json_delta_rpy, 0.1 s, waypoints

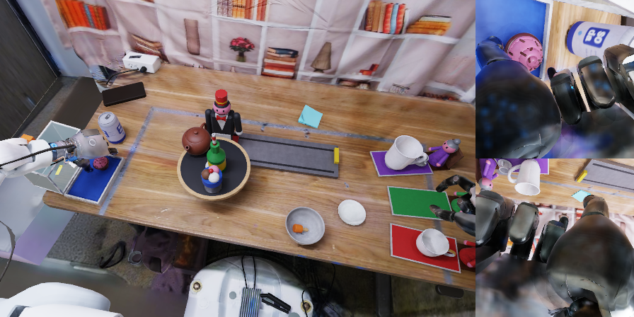R 391 -372 270, 43 64 -63, -90 35 -26, 35, tips 42 -145 239, 44 -189 238, 36 -145 142, 59 -145 137, 72 -151 118. L 485 573 52, 24 39 -89, 86 -51 0, 75, tips -53 131 227, -53 221 223, -21 160 127, 2 159 126, 18 171 111. Camera 30 28 884, 54 9 -84, 16 -99 0

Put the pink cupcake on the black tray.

{"right": {"position": {"x": -0.1, "y": 0.9, "z": -0.5}, "rotation": {"roll": 0.0, "pitch": 0.1, "yaw": -0.1}, "grip": 0.38, "thumb": {"thumb_x": 0.1, "thumb_y": -0.4, "thumb_z": -0.1}, "index": {"index_x": 0.3, "index_y": 1.1, "index_z": -0.3}}, "left": {"position": {"x": 0.0, "y": 0.0, "z": -6.0}, "rotation": {"roll": -0.2, "pitch": 0.0, "yaw": -0.1}, "grip": 0.83, "thumb": {"thumb_x": 0.1, "thumb_y": 0.3, "thumb_z": 0.0}, "index": {"index_x": 0.1, "index_y": -0.3, "index_z": 0.0}}}
